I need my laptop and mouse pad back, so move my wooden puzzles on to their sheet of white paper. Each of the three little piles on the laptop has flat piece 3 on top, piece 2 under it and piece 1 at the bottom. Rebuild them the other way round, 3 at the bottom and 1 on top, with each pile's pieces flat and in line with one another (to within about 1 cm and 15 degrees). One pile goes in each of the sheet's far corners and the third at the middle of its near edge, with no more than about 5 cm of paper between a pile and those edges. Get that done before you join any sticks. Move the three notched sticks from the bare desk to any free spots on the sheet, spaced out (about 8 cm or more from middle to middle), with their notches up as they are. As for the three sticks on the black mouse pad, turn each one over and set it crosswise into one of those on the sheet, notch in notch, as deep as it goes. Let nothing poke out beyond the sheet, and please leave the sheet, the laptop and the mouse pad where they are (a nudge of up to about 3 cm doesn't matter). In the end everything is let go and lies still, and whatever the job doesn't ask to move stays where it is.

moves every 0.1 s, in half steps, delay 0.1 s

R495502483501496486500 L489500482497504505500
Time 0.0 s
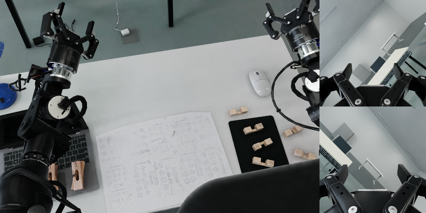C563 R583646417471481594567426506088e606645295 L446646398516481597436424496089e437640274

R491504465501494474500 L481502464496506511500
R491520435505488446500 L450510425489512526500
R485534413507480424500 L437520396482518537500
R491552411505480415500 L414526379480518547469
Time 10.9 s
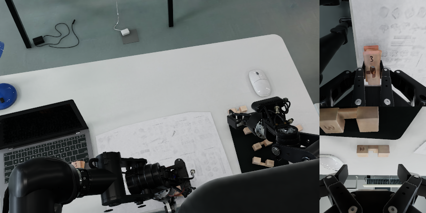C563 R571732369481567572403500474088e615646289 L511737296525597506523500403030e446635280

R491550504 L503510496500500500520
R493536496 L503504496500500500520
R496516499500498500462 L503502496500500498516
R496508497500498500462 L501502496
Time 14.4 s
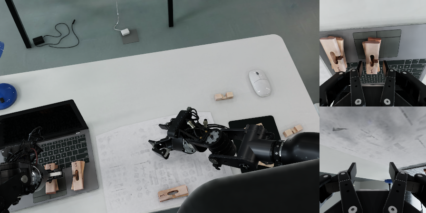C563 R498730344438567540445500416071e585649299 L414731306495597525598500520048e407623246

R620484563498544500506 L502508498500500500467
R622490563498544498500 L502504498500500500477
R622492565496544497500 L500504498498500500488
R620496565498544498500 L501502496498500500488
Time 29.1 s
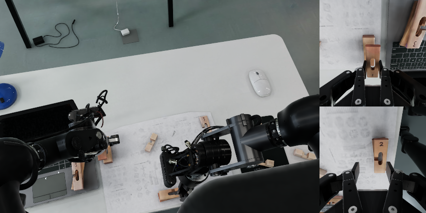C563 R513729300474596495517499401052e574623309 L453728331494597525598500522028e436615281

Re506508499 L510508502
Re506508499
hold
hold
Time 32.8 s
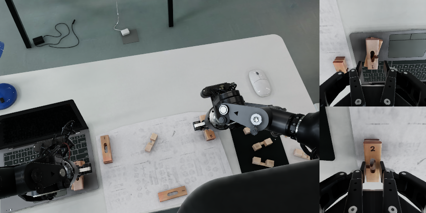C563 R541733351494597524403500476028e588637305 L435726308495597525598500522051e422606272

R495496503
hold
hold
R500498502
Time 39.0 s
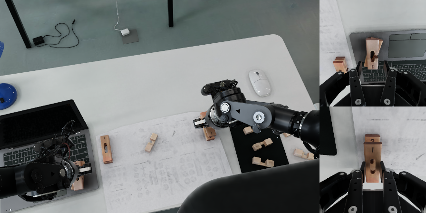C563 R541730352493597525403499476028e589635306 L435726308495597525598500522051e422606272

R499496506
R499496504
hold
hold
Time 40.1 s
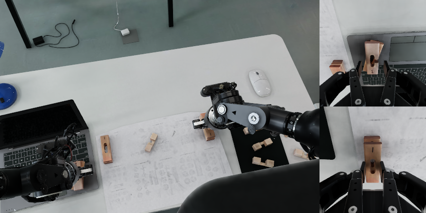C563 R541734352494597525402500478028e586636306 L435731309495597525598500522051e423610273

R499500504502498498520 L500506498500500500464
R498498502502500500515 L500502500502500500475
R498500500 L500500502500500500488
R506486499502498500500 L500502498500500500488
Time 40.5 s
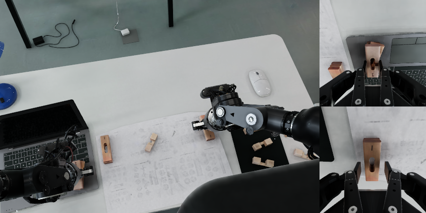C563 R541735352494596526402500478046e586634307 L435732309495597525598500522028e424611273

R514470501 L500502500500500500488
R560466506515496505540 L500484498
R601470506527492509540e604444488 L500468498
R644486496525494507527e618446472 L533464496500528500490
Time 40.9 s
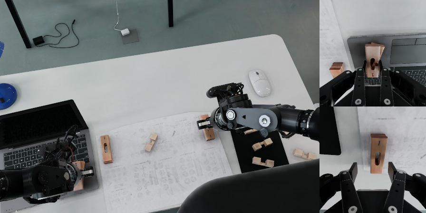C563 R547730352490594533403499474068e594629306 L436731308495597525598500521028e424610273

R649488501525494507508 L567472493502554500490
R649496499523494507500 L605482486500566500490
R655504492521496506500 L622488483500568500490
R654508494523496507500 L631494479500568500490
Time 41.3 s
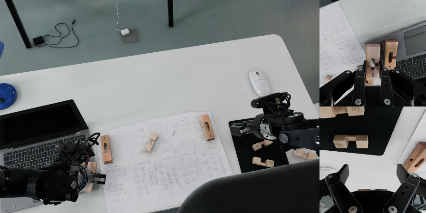C563 R574727353481585549406498467086e615622298 L450726306504597525599500484028e428606276

R656512492523496507500 L629500477500566500490
R655520490523494507500 L629504477500566500490
R651526489524494505500 L629508477500564500490
R615532488518496502500 L631512477500566500490
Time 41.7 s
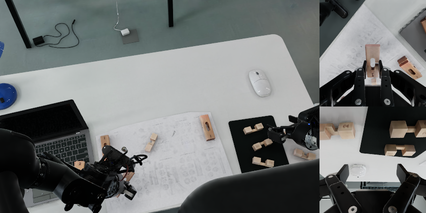C563 R602728354472572563408498461086e626625288 L476727301515597521581500442028e441607284

R576534489514496503500 L631516479500568500490e569530522
R526522491507496504500 L624522480500568498490e562540514
R510514490 L615532476498566498490
R496504497 L584532480500552500490
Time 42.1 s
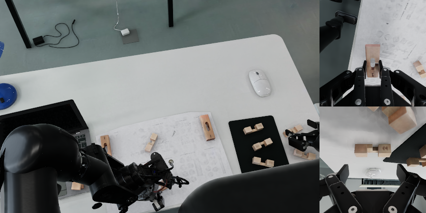C563 R615733352469566568409500459086e627633284 L501730297523597511544500410028e454612288

Re506504489 L558528487500540500490e531540500
Re508502489 L524518494500520502490e503528496
R504500499 L506508499
hold
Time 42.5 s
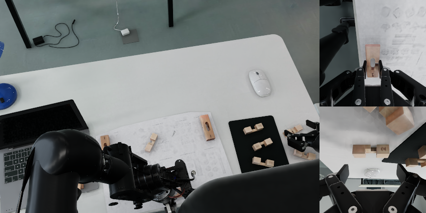C563 R615733352469566568409500458086e628634283 L511735295525597506522500403028e461618289

hold
hold
hold
hold
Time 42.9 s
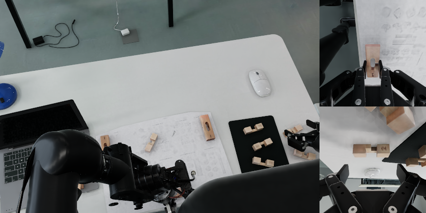C563 R615733352469566568409500458086e628634283 L511735295525597506523500403028e461618289

hold
R500518498 L500512500
R500536498 L500524500
R495540497 L499524496e481536492
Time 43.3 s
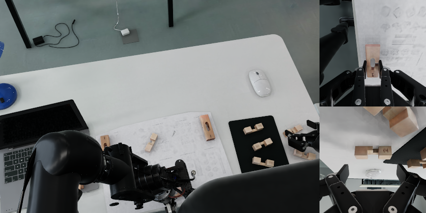C563 R616735352469566568409500459086e627636283 L511736295525597506523500403028e461619288

R493532496 L501520496e473536491
R494518499498498500464 L495512497498498500520
R496508499498498500464 L496506497498498500520
R498502502500498500476 L498500500500500500516
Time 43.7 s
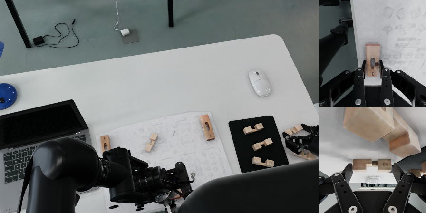C563 R615740352469567568409500458070e624642282 L511739295525597506523500403037e458625287

R498500502502500500486 Le485510495
R496500499500500500486 L492482500500496500500e468500496
R496500499500500500486 L484466499498488500500
R496484499 L440454515500466500505
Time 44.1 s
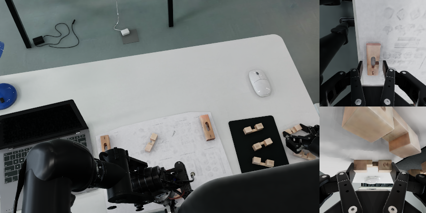C563 R615740352469567568409500458065e625641282 L510737294525597506525500403047e454624286

R498466500e524466493 L397450526502444500505
R461456492502490500490e527452495 L363458532502436500500e372472454
R426458481502484500490 L359466531502438500500e381474444
R390466470500480502490 L351480530500438502500
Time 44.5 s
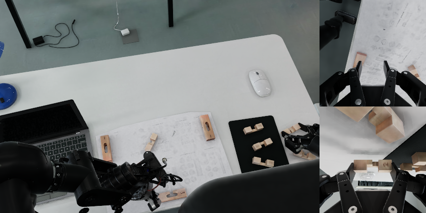C563 R609735350466567566411501454065e628635282 L491728299521597515558500419051e437619281

R380470470502480502490 L353484530500440500500
R370476468502482502490 L353488532502440500500
R370482466500482502490 L352490528502440502500
R365484463500480502490e487506512 L353498530502436502500
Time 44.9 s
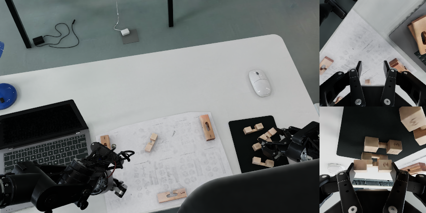C563 R585731343458567561419501442065e628630285 L462726304513597522587499451051e420614270

R365488463502482502490e483516515 L356504528502434500500
R365490461501484504490 L390512519502446500500
R363494459500482502490 L422516511500460502500
R361494460500480502490 L466510506500480502500
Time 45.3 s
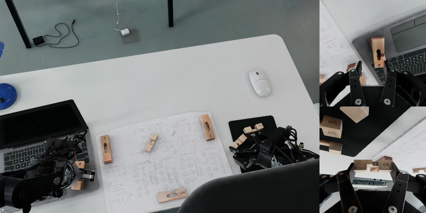C563 R560729335451567555426501433065e623633289 L438727309503597526600499491051e414613262

R360494458499480504490 L487502504
R361496460499480504490
R359496460500480502490
R359498460502482502490
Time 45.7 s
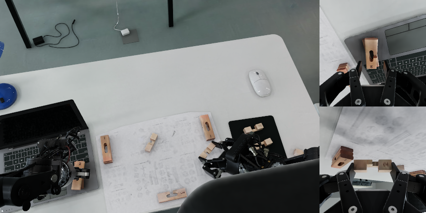C563 R534729327444568548436500423065e612639295 L435728309500597526600501497051e414614261

R359498460501482504490e422546515
R360502458500480502490e417546508
R362506458500480502490
R364512457500478502490
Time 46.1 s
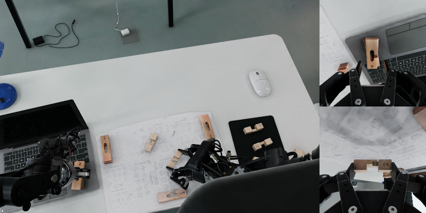C563 R507731320438568540446501416065e596647298 L435728309501597526600500496051e414615261

R365514459500478502490
R398512469501482504490
R429510478501486504490
R469508490500494500490
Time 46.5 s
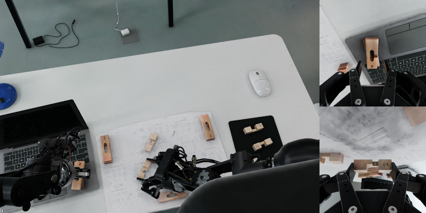C563 R485734313432567531458500409065e580652297 L435728309501597526600500496051e414615261

R489502494
hold
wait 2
R502510500502498502490 L500518500
R504524499 L502536500
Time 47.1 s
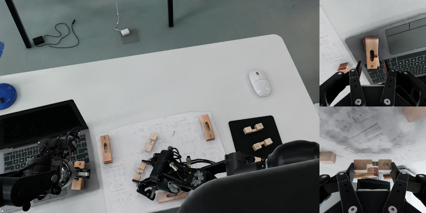C563 R483735312432566530460500408065e577653297 L435728309501597526600500496051e414615261

R507528495 L502538498
R503522495 L503532496
R499512496500500500517 L500518498498502500464
R501506496500500500517 L500508498498502500464
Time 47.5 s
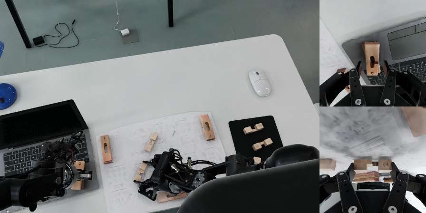C563 R483739312431566530460500408066e576655295 L435734309501597526600500496046e415619263

R501502496500500502513e508510491 L498502500500500500475
Re507510493 L498502500500500500488
R504484499 L498502500500500500488
R502464500 L498502500500500500488
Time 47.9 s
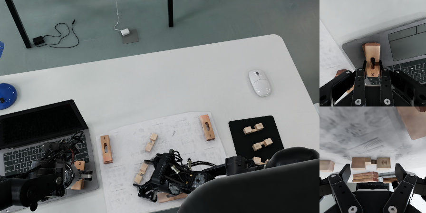C563 R483739311431566530460500408081e578656294 L435735309501597526600500496028e415619263

R537460509496516497500 L498486500
R574468517491532494500 L498470498
R613480516485538493505 L536458495500522500490
R631486518485540495505e605494482 L571456492502546500490
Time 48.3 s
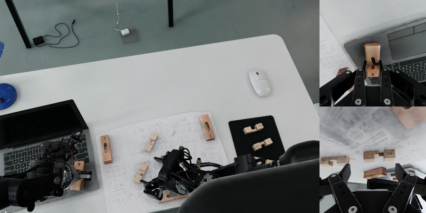C563 R493732313437569536447497415081e586653296 L436731308502597525600500493028e415617263

R642492522485542493500e609492473 L605464486502556498490
R643496518485540493500 L618474483500556498490
R643496520487538493500 L631484479500556500490
R644496523487538493500 L631490479500554500490
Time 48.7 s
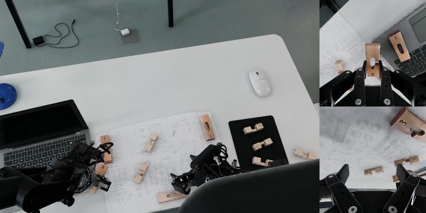C563 R520730316452576544426491434085e605650292 L456726305511597523590500456028e418613267

R644498523487536493500 L633496476498556498490
R644498523489536494500 L631500477500556498490
R644498523489536494500 L633506476500556498490
R642498522489536494500 L634510474500556500490
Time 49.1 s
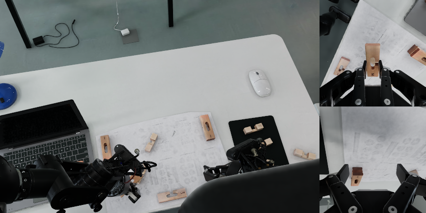C563 R547730320467582546411489456085e620642286 L482725300519597517567500426028e429616277

R644498525489536492500 L629518477500558500490
R644498523489536492500 L627526476500560498490
R644500523489536492500 L589528483500546500490
R644500523489536492500 L558526487500534500490e547530507
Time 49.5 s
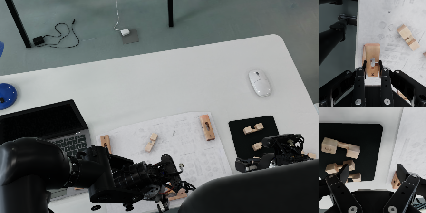C563 R575730323482588544402489481085e630632280 L506730296524597508533500406028e446621285

R644502523489536492500 L525514497500516500490e513526498
R644504523489538492500 L511506496
R643506520488540489500
R639508520486542489500
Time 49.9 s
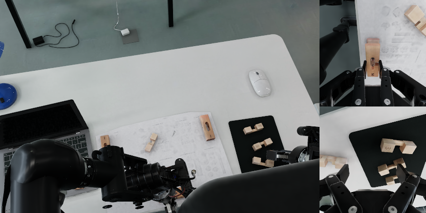C563 R603732327498593538401494509085e635624276 L511732295525597506523500403028e450624286

R602508518489534492500
R568506518493526495500 Le487514493
R529504510496512497500 Le487514493
R509500508 L496502497
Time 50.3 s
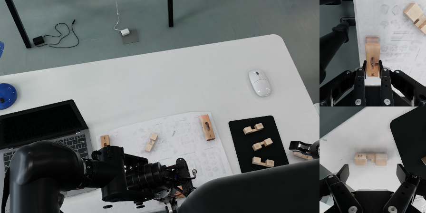C563 R622734329510595529405500532085e635624276 L511732295525597506523500403028e450625285

R497498505
R499498504
R499498504
hold
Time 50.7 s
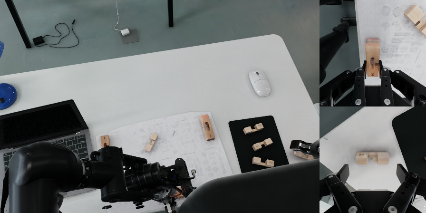C563 R622734329511595529405501532085e635624276 L511732295525597506523500403028e449626285

hold
hold
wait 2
R500518500 L500512498
R500536500 L500526498
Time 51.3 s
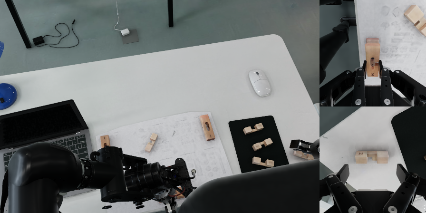C563 R622734330511595530405501532085e635624276 L511732295525597506523500403028e449626285

R499540496 L500526498
R499532494 L500520498
R501518496500502502465 L500512500500502500520e494520491
R500508498500502502465 L500506500502502500520e490520490
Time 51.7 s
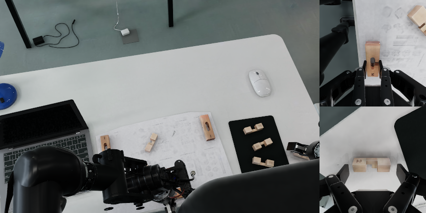C563 R622740330510595530405500532080e633629277 L511736295525597506522500403030e450629284

R500502498500500500476 L498504498500498500516
R500502498500500500486
R500502498500500500486 L494482501500494500500
R500502498500500500486 L487466504500488500500
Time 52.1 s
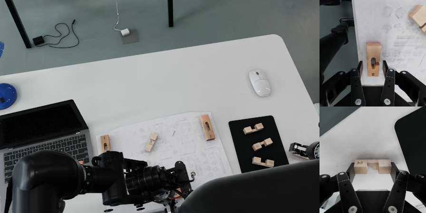C563 R622741330510595530405500532065e633629277 L511736295525597506523500403047e447631282

R498484498 L440462517500466500505
R498468498 L395464524500444502505
R461462502500480498490 L360476527500436502500
R420466502502462498490 L354484524500438502500
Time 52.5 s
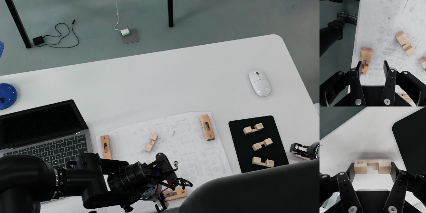C563 R620738329509595529405500530065e634627277 L498729298523597512549500413051e435627278

R380476497502454502490 L348492527500436502500
R373482493500456502490e479500535 L352494528500438502500
R362486495500456502490e469508545 L350498525500438502500
R359486500502456500490 L350500527502438502500
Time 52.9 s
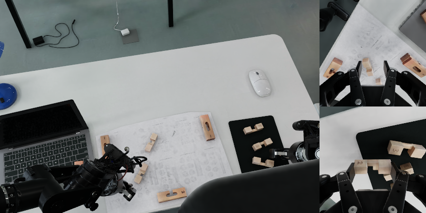C563 R595733327500595531400501496065e630627282 L466727304515597521584499446051e418623265

R358490498502458502490 L348508527502436502500
R356494494500460502490 L352514526500434502500
R359494492500460502490 L389518517500446502500
R355496491502458502490e423516560 L425518509500460502500
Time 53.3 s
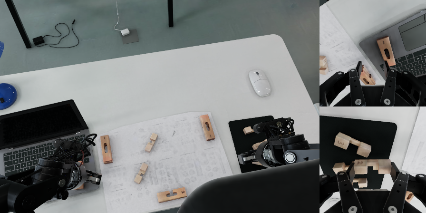C563 R572732326492595529404501472065e622631290 L442728309505597525598499482051e412621257

R357498492502458502490e412510562 L467512502500480502500
R358496498502458502490 L486506499500494502500
R358498498502458502490
R358502494502456500490
